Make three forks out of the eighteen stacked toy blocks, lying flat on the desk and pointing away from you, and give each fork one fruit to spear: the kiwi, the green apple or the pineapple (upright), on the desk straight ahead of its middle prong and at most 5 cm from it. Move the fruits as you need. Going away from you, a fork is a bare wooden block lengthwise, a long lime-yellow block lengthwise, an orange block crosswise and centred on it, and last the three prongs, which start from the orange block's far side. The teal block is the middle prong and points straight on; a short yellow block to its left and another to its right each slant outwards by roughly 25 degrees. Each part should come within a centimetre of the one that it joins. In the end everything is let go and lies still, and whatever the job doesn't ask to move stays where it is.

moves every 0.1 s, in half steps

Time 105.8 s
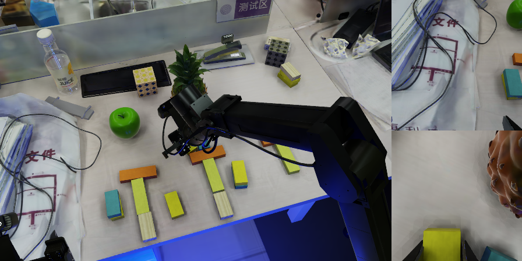C555 R489680371469587538575499566034 L427642294477557579596500528087

R500498500500500500505
hold
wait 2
R506482493
R512466487
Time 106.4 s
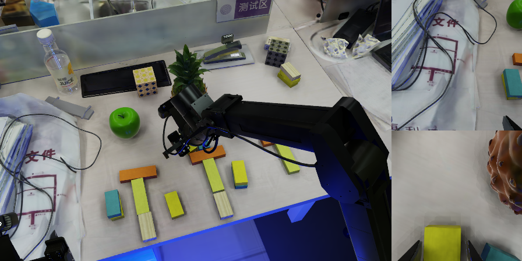C555 R490679370469587537575499566037 L427642294477557579596500528087

R532440480501490502539
R551424474501480502539
R582426489503464503526
R606438508506454502507
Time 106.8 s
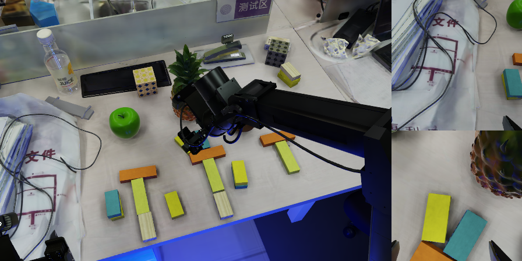C555 R501664367461585534565500576075 L427642294477557579596500528087

R625464528506442502500
R627482535503434503500
R615498536503436505500
R601504534503442505500
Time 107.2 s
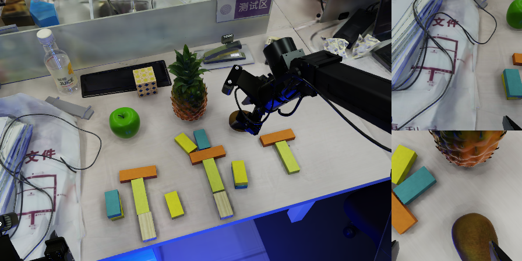C555 R526659376449584521537499593075 L427642294477557579596500528087

R576512527501456504500
R563512521499466504500
R540510513499476504500
R527508507499484504500
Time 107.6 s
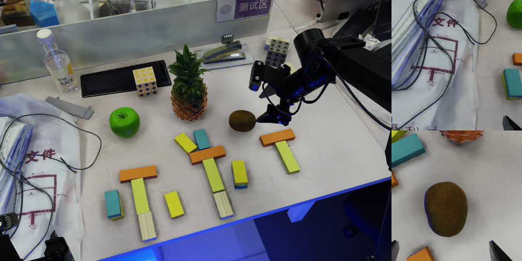C555 R538661381445583512520499598075 L427642294477557579596500528087

R509506498497492503500
R499504496497496503500
R493502496
R493502496
R493502496
R495504496
R495502496
R495502496
R493504496
R493504496
R495504496
R495504496
R493504496
R495504496
R495504496
R495504496
R493504496
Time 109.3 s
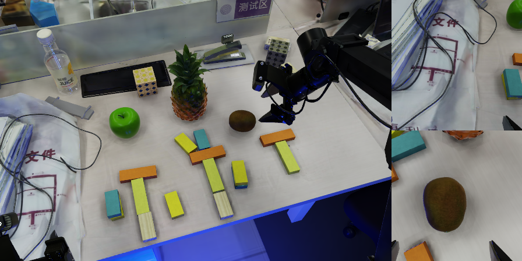C555 R539661381445583511518499598075 L427642294477557579596500528087

R495504496
R495502496
R497502497
R497502497
R497502497
R497502497
R497502497
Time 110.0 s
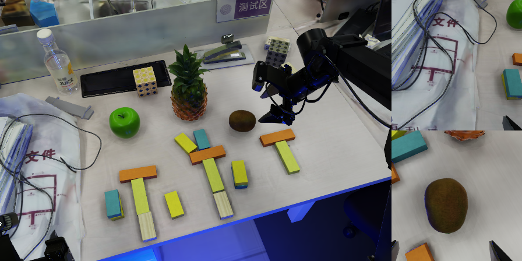C555 R539661381444582511518499598075 L427642294477557579596500528087

R497502497
hold
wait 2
R489514501500498500500
R482526505500496500500
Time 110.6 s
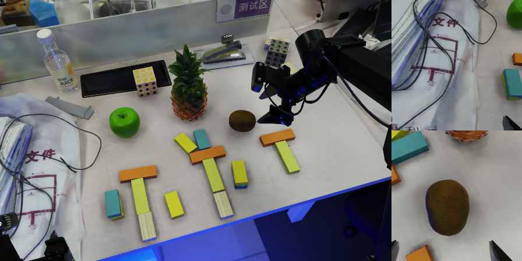C555 R538663381444582510517500599075 L427642294477557579596500528087

R466548509500492500500
R458562511500488500500
R456560509500490500500
R461550508
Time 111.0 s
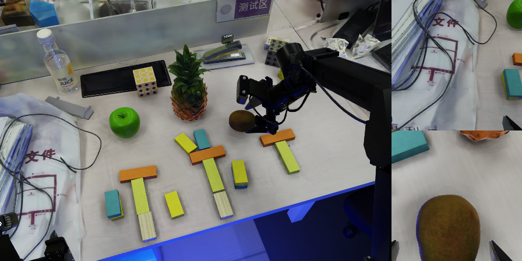C555 R530674382444582504510502599075 L427642294477557579596500528087

R473532509
R483524508
R495514505502502499493
R499506504502502499493
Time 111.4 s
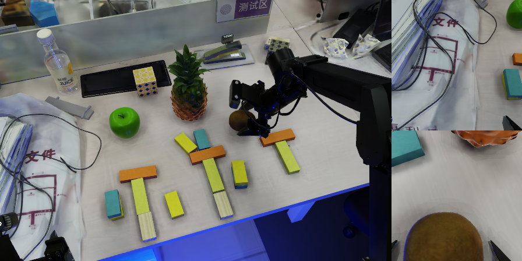C555 R527678382443582505509501600072 L427642294477557579596500528087

R501504502501502498495
R503502503
R503502503
R503502503
R503502503501502498460
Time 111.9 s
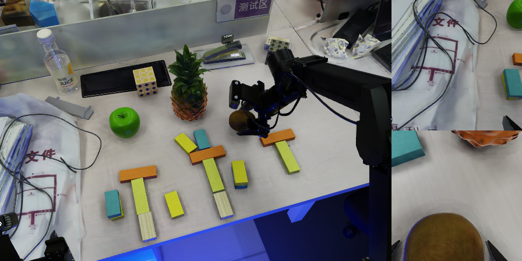C555 R527678382443582505509501600062 L427642294477557579596500528087

R503502503501502498460
R503502503501502498460
R503502503501502498460
R503502503501502498460
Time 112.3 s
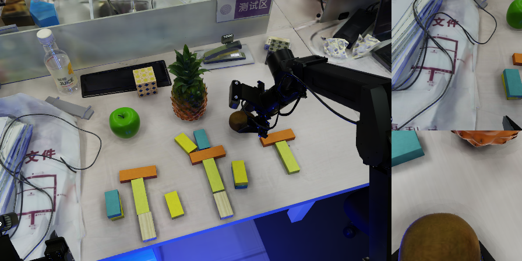C555 R527678382443582505510501600053 L427642294477557579596500528087

R503502503501500498460
R503486503
R503470505
R518460526500516500490
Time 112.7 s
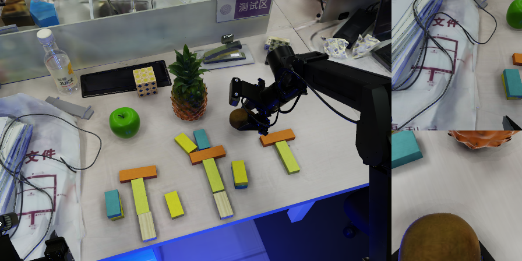C555 R527675383443582505511501599053 L427642294477557579596500528087

R533454546502532501490
R548460573502564501490
R558466593502588501490
R554484590502584501490
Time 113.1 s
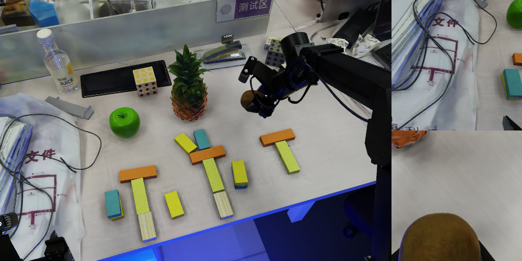C555 R536670397451583527548500588053 L427642294477557579596500528087

R547496577501570502490
R530518548501540502490
R517538529502518501490
R505538512
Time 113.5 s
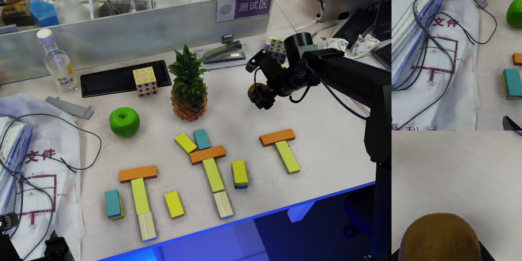C555 R541675404458583537567501574053 L427642294477557579596500528087

R502528507
R502510507
R502500507
R501498504
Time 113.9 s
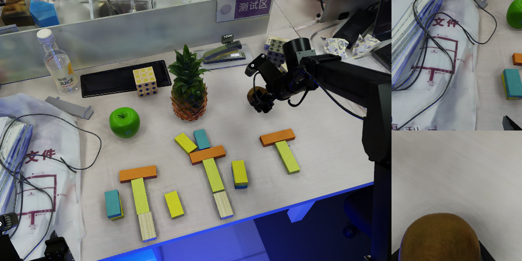C555 R541677404458583538568500574053 L427642294477557579596500528087

R503498505
R503498505
R501498504
R501498504
R501498504
R503498505
R503498505
R501498504
R501498502
R501498502
R501498504
hold
hold
R501498502
R501498502
R501498502
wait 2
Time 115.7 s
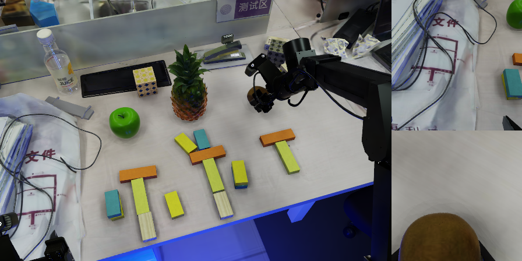C555 R541677405459583538568500574053 L427642294477557579596500528087

R501498502500500500518
R502498501500500500518
R500498500500500500515
hold
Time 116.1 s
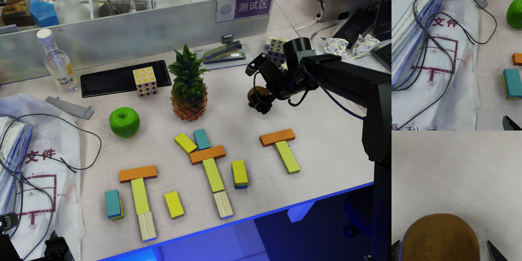C555 R541677405459583539568500573069 L427642294477557579596500528087

hold
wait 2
R508484492
R517470484
R537438477499506502500
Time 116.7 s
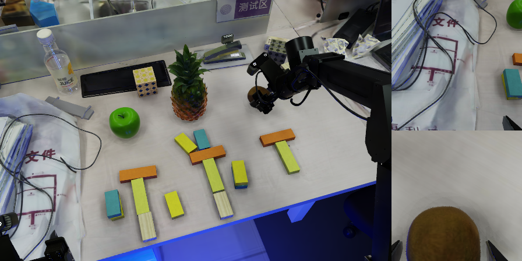C555 R543674403459583538569500573070 L427642294477557579596500528087

R553414473503510503500
R576418496505520505500
R588432520504526507500
R591464548504532507500
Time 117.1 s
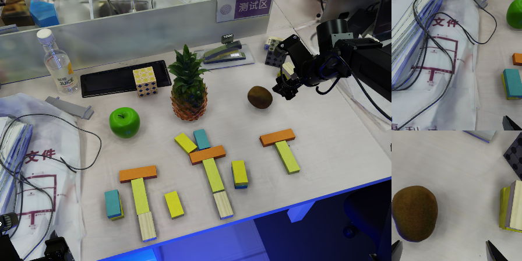C555 R558660405464580547578499562070 L427642294477557579596500528087

R588478564504534507500
R569496567505526505476
R552512560503520505476
R524516542503512503487
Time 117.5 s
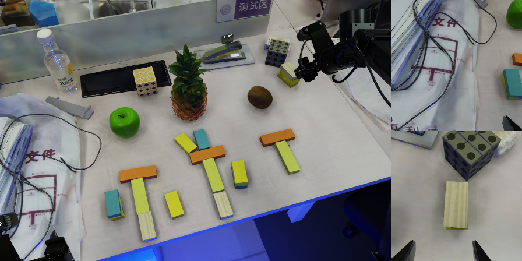C555 R571660417470578555587500549047 L427642294477557579596500528087

R505516528502508501500
R496508515
R495502509
R499498504
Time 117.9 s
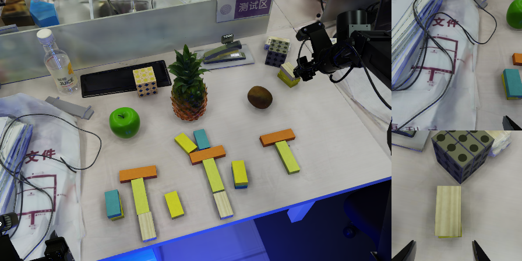C555 R571662419471578556589500546047 L427642294477557579596500528087

R501498504
R499498504
R499498504
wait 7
R494514513
R489528524
R482546535
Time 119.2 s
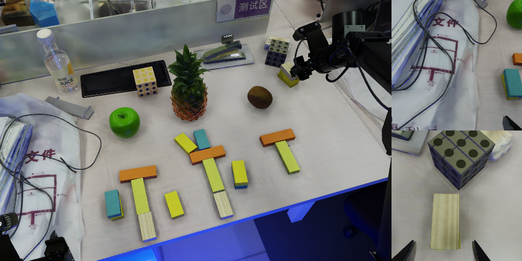C555 R570665423471578556589500546047 L427642294477557579596500528087

R479552538
R483540533
R490526522
R497510512
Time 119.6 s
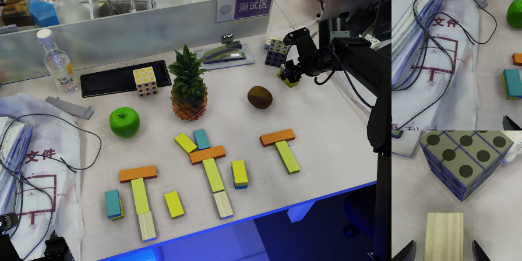C555 R567673428471578555589500547047 L427642294477557579596500528087

R500502506
hold
hold
hold
hold
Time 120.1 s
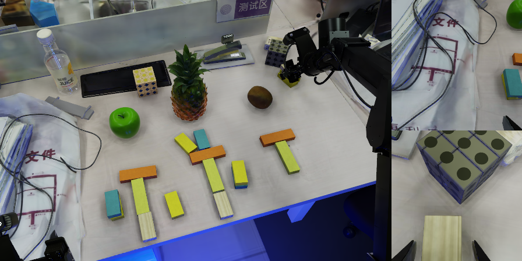C555 R567673428471578556589500546047 L427642294477557579596500528087

R500498500500502500469
R500500500500502500469
R500500500502500501481
R501500498502500501487
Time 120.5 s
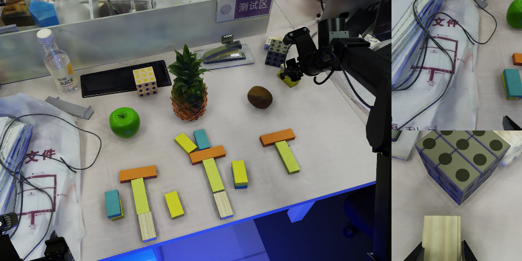C555 R567673429471577557589499546029 L427642294477557579596500528087

R499500498500500500487
R501500496498500501487
R500486492
R500470492
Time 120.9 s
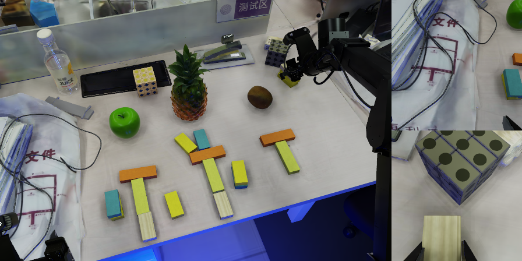C555 R567673428471578556589500545029 L427642294477557579596500528087

R499464466
R497460441
R492472407502504501490
R490488385504506501490
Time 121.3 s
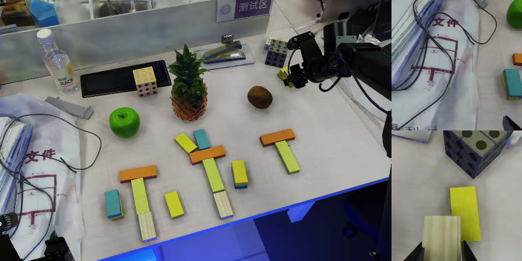C555 R566668414472579555590501544029 L427642294477557579596500528087

R489496373504508501490
R493496374506510500490
R495496374506512500490
R493498374504512501490
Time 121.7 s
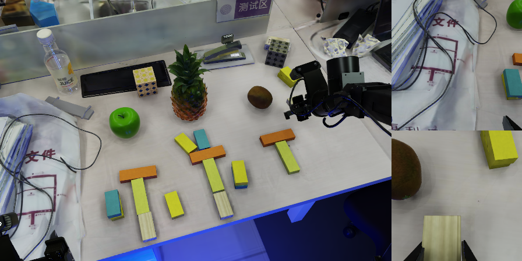C555 R565669388476578558592500539029 L427642294477557579596500528087

R494500372504512501490
R494502370504512501490
R494504370502512501490
R494506372502512501490
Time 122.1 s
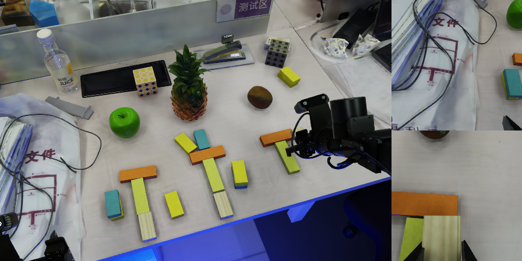C555 R563668362479577561594499533029 L427642294477557579596500528087

R495510381500510500490
R499516390498508501490
R500522409498508501490
R500528423496506499490
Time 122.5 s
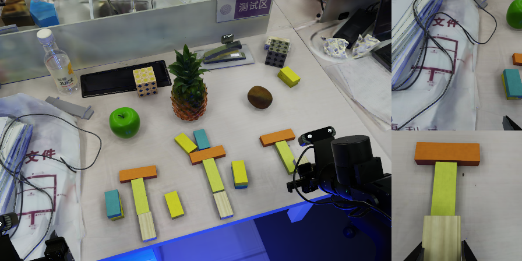C555 R561670343481576562595500530029 L427642294477557579596500528087

R503542457496506499490
R505554483
R501542502
R496524514
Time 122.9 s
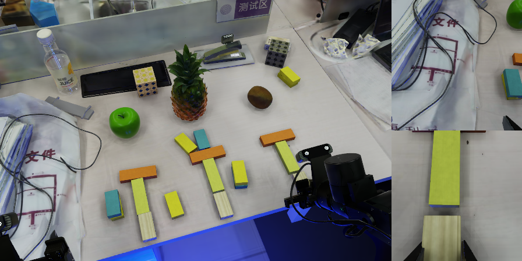C555 R561678340482577561596500528029 L427642294477557579596500528087

R499510512
R501506504
R502504501
R502504499
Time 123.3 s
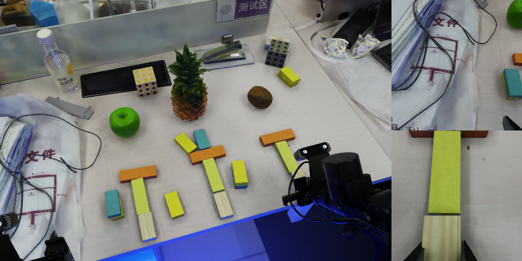C555 R561679341482576562596500528029 L427642294477557579596500528087

R503504497
R503504497
R503504497
R503504497
R503504497
R503504497
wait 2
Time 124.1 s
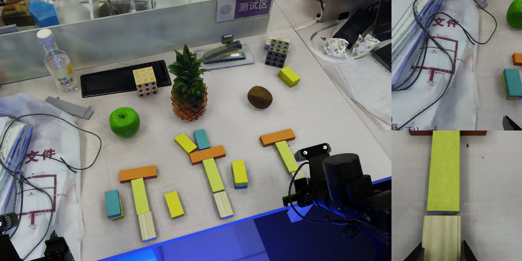C555 R561679341482577562596500528029 L427642294477557579596500528087

hold
hold
R502500501501500498514
R502500501501500498508
hold
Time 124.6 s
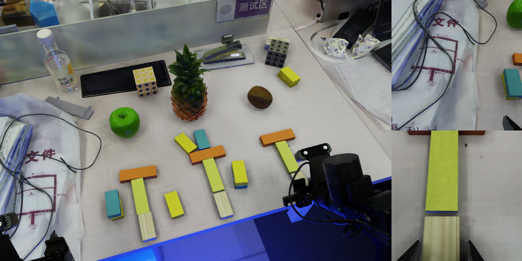C555 R562679341483577562596499527038 L427642294477557579596500528087

hold
hold
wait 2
R503486488
R506472477
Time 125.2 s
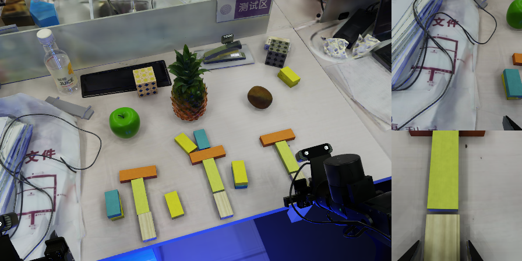C555 R562677339483576563596499528037 L427642294477557579596500528087

R487458472496502499509
R467452470492506500509
R425456488486514498506
R398464503480522497500
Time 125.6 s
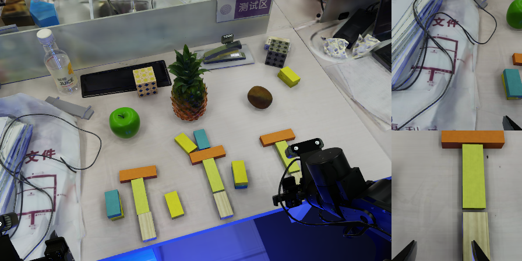C555 R551668336485580559596499526045 L427642294477557579596500528087

R390474515480526497500
R397480519484528500500
R417488517486522498500
R432490514490518499500
